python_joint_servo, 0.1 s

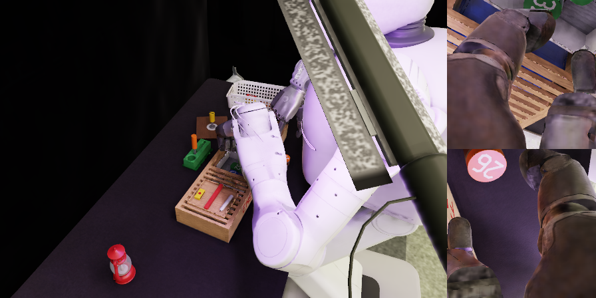R joints 69 -75 -6 134 -124 20 -3, 231 -135 100, -12 1 -99, -77 -63 8, 50, tips -53 -65 201, -51 -127 202, -26 -77 96, -5 -81 91, 14 -87 80. L joints 35 -36 38 118 -124 47 -28, 351 24 112, -6 -8 -99, 96 -27 -3, 21, tips -41 81 194, -41 110 194, -22 72 103, -2 75 100, 16 82 88. Camera 82 756 804, 30 -69 -66, -91 -40 1
right.servo_j([1.204, -1.312, -0.107, 2.344, -2.165, 0.355, -0.057])
right.gripper.move(0.050)
right.move_thumb(-0.053, -0.065, 0.201)
right.move_index(-0.051, -0.127, 0.202)
right.move_middle(-0.026, -0.077, 0.096)
right.move_ring(-0.005, -0.081, 0.091)
right.move_little(0.014, -0.087, 0.080)
left.servo_j([0.614, -0.626, 0.656, 2.068, -2.164, 0.824, -0.491])
left.gripper.move(0.021)
left.move_thumb(-0.041, 0.081, 0.194)
left.move_index(-0.041, 0.110, 0.194)
left.move_middle(-0.022, 0.072, 0.103)
left.move_ring(-0.002, 0.075, 0.100)
left.move_little(0.016, 0.082, 0.088)

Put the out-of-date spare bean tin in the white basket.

right.servo_j([1.144, -1.266, -0.228, 2.371, -2.324, 0.277, -0.219])
right.gripper.move(0.049)
